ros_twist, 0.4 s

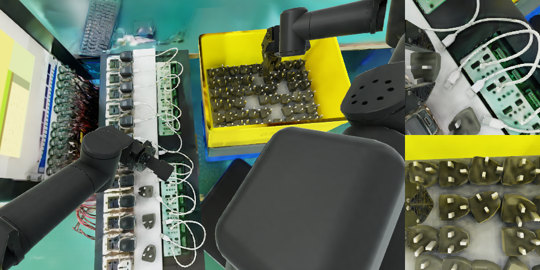R 284 -516 -21, -1 1 -100, -73 68 1, 0. L 390 85 55, 4 1 -100, -17 98 0, 47. Camera 164 40 817, 17 -20 -97, -76 -65 0

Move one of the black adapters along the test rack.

right_twist: {linear: {x: -0.002, y: -0.001, z: -0.035}, angular: {x: 0.00, y: 0.00, z: 0.00}}
right_gripper: {position: 0.000}
left_twist: {linear: {x: 0.001, y: 0.000, z: -0.038}, angular: {x: 0.00, y: 0.00, z: 0.00}}
left_gripper: {position: 0.037}
